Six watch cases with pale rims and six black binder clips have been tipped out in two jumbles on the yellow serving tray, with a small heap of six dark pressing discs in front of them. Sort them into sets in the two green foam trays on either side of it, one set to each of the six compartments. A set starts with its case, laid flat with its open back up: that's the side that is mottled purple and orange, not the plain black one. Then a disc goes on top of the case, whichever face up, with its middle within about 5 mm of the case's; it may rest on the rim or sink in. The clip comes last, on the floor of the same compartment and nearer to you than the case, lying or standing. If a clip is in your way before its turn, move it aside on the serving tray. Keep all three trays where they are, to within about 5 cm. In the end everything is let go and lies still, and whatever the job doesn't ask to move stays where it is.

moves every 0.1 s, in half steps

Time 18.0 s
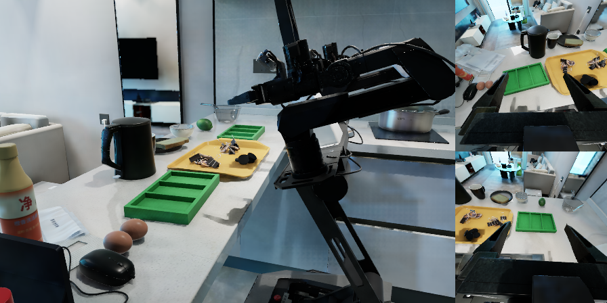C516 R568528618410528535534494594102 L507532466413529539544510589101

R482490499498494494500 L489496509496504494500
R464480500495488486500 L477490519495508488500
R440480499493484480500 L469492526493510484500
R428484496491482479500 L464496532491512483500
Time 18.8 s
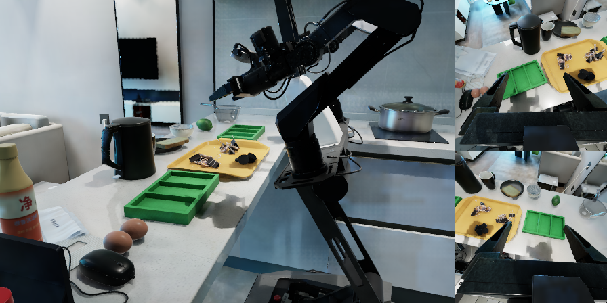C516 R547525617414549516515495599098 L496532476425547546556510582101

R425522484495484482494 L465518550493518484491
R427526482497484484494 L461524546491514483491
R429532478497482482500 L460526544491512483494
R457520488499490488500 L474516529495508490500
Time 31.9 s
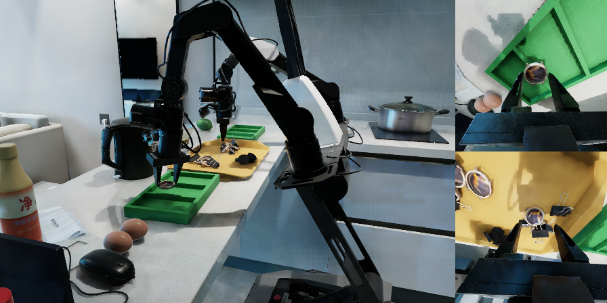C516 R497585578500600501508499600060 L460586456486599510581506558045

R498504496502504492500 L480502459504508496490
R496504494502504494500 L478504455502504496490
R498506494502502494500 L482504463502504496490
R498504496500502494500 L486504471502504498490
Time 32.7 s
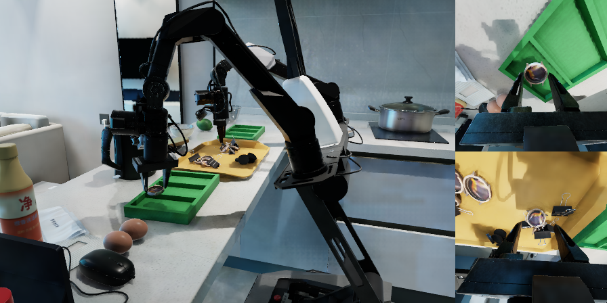C516 R495586577506600503512496599060 L455587447490599514585502552045

R500504496500502496500 L493504480502502498490
L493502482
L495502486
L498502492
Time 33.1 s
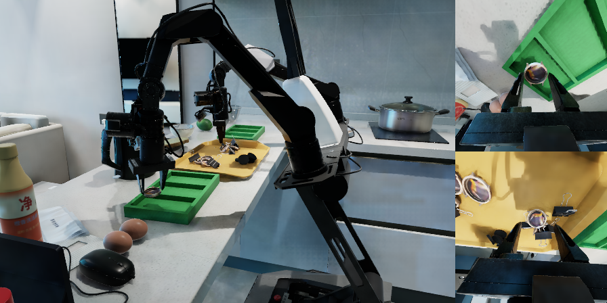C516 R495586576507600504512496599060 L454587445491599514586501551045

L502502496
L502502496
L502502496
L502502498
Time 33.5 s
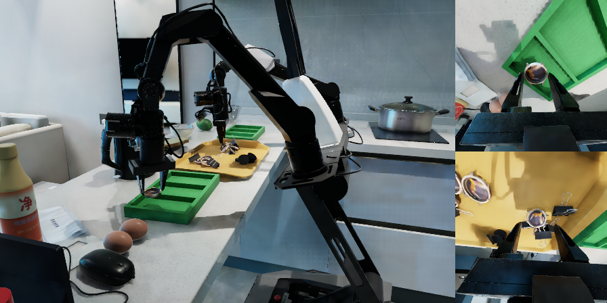C516 R495586576508600504512495599060 L454587444491599514586501551045

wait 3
R502510500496502502500 L504514502500502502490
R506518502492506504500 L506526504498502506490
R510532505494504502500 L510532507
R508538508 L512530507
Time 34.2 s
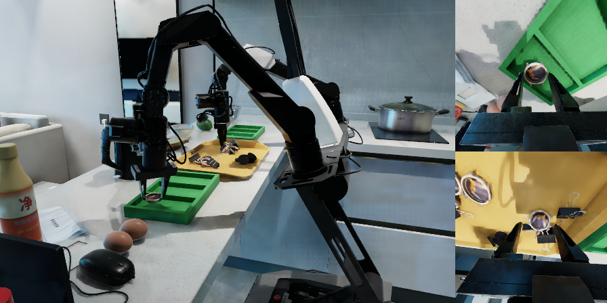C516 R496590575506600500514500599060 L455591444488598514586503551045

R504536506 L506524506
R504530506 L504520504
R502520506 L502514504
R500514506 L502512504
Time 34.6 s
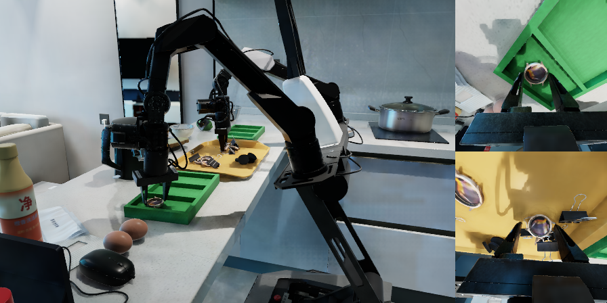C516 R497595576506600500514499599060 L455594445488598514586503550045

R500508504498502500474 L502506504500500500514
R500506504498502500474 L502504502500500500508
R500504506500500500485
R498502506500500500490
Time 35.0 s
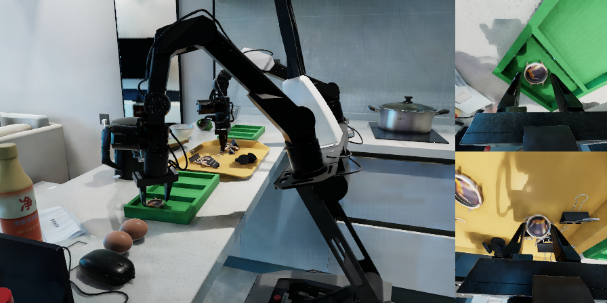C516 R497595575506600499515500599044 L455595445488598514586503550053

R498502506500500500491
R500502506500500500491
R498502504 L500492502
R494498504 L500484502
R490498501 L498472502
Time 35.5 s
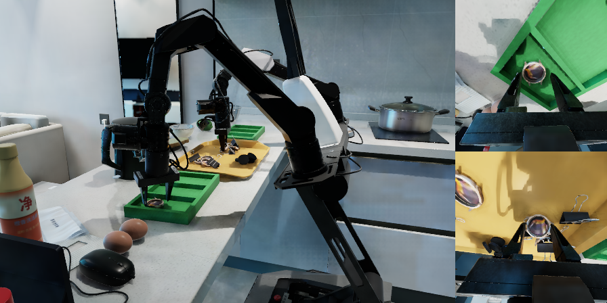C516 R497595576506600498515501599044 L456594445489598514586502551052

R484500499 L496462502
R482500497 L494462500
R482498495 L494466500
R486494497 L494478498
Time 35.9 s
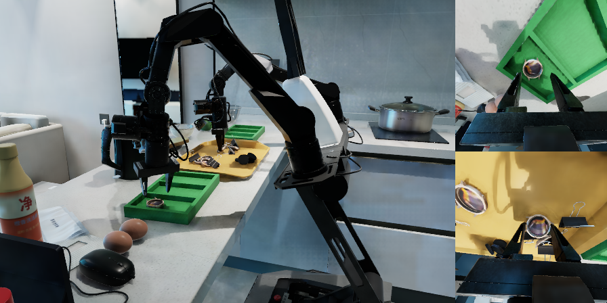C516 R494595575507600499515500599044 L456588446489598514586502551052

R490490497 L494488496
R494480498 L494494496
R496476498 L496496498
R498476498 L496496498
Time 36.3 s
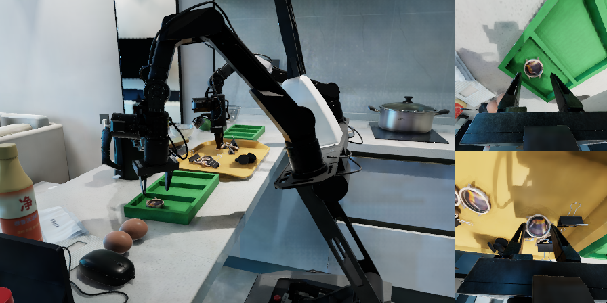C516 R493593576507600499515500599045 L456588445489598514586502551052

R500482498 L498496498
R496480498 L498498498
R498478498
R498476498
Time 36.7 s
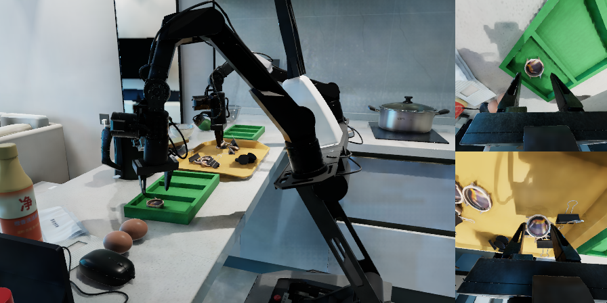C516 R493591576507600499515500599045 L456587445489598514586503550052

R498476496
R496482496
R498488494
R498492496
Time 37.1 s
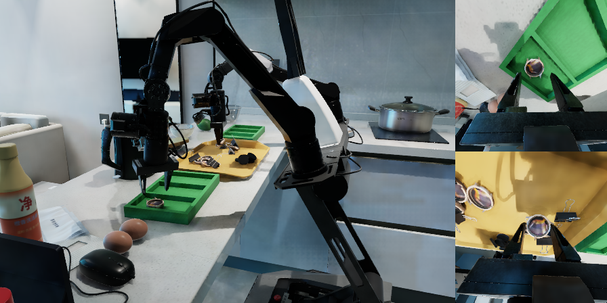C516 R493589576507600499515500599045 L456587445489598514586503550052

R498492496
R500492496
R500494494
R498494496
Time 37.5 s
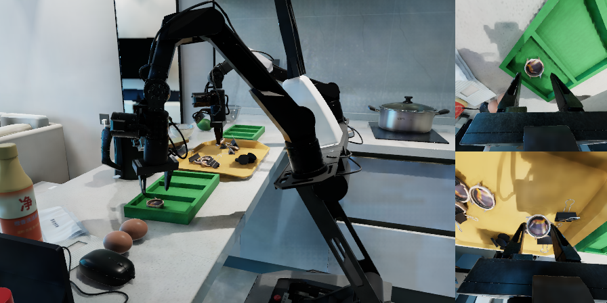C516 R493588576507600499515500599045 L456587445489598514586503550052

R500496498
hold
hold
hold
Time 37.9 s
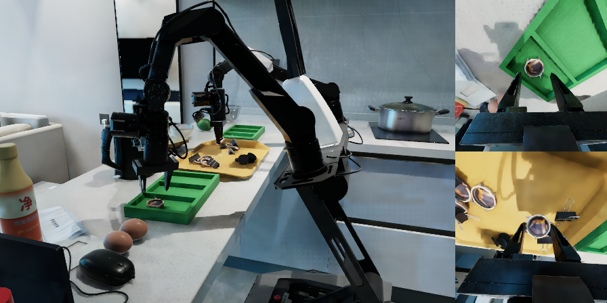C516 R493587576506600499515500599045 L456587445489598514586503550052

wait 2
R503496512500498502490 L507500514
R507492526498496504490 L515498527498500500500
R510486545496492506490 L529498550496500498500
R511486561496492508490 L536498568496502498500
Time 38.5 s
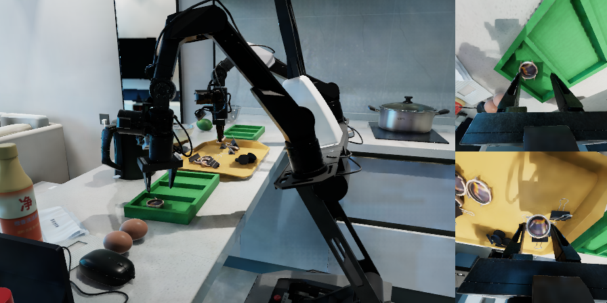C516 R494586580503600497509502600045 L458587450489599511586504552052

R509490551498496506490 L531498556
R511492549498494506490 L533498556498504498500
R513494553496490508490 L535498560494502498500
R517492565496492508490 L542498574496506496500
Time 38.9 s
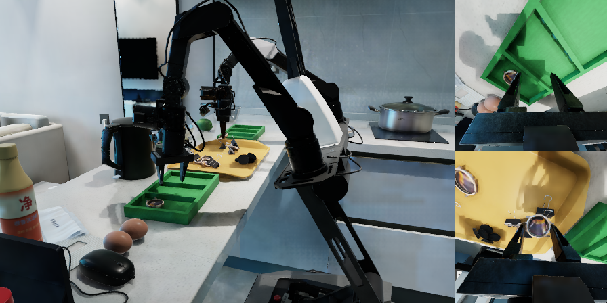C516 R496585589498600495502505600045 L464587461490599509586504551052

R508494546498498506490 L527498550
R510496547498496506490 L529498548498504498500
R513498555495490510490 L533498556
R518496571495490510490 L542498574496506498500
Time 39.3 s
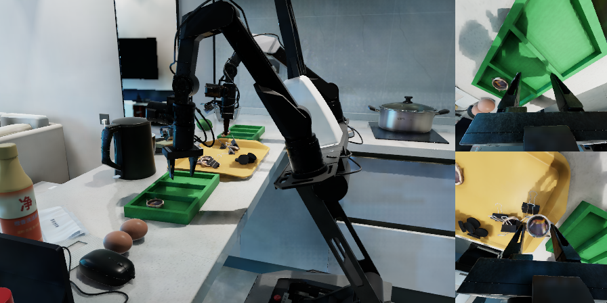C516 R498584597494600493496507600045 L469586470491599507586504550052

R509496551498496506490 L528498546
R510500547498496506490 L529498548
R511502555495490510490 L535498554496500496500
R518500573497492510490 L544498570496504496500
